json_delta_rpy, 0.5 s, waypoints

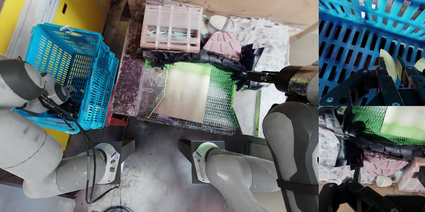R 347 -373 389, 46 0 -89, 2 100 1, 88. L 253 533 -96, -46 -7 -88, -10 99 -3, 21. Camera 163 -5 867, 15 -2 -99, -1 -100 2

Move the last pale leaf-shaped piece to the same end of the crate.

{"left": {"position": {"x": 23.8, "y": -2.1, "z": 33.2}, "rotation": {"roll": 1.0, "pitch": -2.7, "yaw": 6.7}, "grip": 0.42}}
